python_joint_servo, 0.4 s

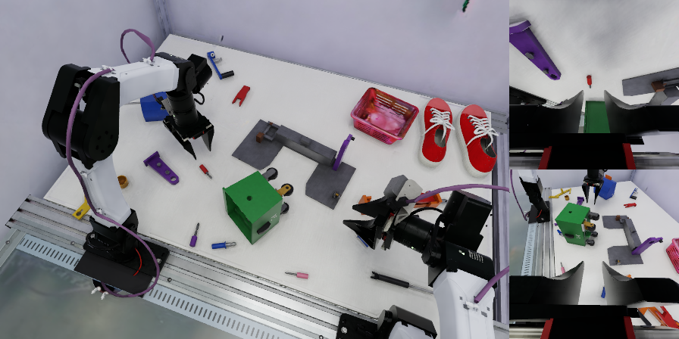R joints -5 47 28 -27 -72 -45, 189 -164 162, 28 93 -22, 96 -28 2, 38. L joints -6 102 72 -61 2 -63, 291 238 60, -1 -3 -100, 84 -54 0, 42. Camera -153 -67 800, 50 17 -85, 33 -94 1
right.servo_j([-0.079, 0.821, 0.494, -0.471, -1.261, -0.792])
right.gripper.move(0.038)
left.servo_j([-0.097, 1.773, 1.251, -1.061, 0.030, -1.103])
left.gripper.move(0.042)

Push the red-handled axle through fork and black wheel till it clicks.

right.servo_j([-0.086, 0.817, 0.478, -0.449, -1.309, -0.781])
right.gripper.move(0.037)
left.servo_j([-0.102, 1.771, 1.241, -1.081, 0.015, -1.117])
